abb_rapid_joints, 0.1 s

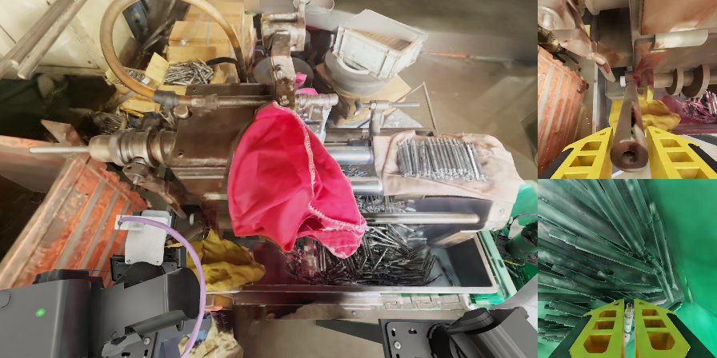R joints -61 186 128 -19 14 -33, 217 -776 -315, -11 -31 -95, -46 -83 32, 5. L joints -73 54 28 -51 -40 -65, 149 191 82, 67 3 -74, -2 -100 -6, 26. Camera 48 1 539, 48 1 -88, 1 -100 -1
T_ROB_R: MoveAbsJ [-60.5,185.8,127.6,-19.0,14.3,-33.3], vmax, fine, tool0;
T_ROB_R: g_MoveTo 4.7;
T_ROB_L: MoveAbsJ [-72.9,54.5,28.5,-51.1,-40.4,-65.2], vmax, fine, tool0;
T_ROB_L: g_MoveTo 25.9;

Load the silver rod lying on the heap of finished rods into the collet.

T_ROB_R: MoveAbsJ [-60.3,176.7,121.9,-19.1,14.3,-32.9], vmax, fine, tool0;
T_ROB_R: g_MoveTo 0.5;
T_ROB_L: g_MoveTo 0.0;
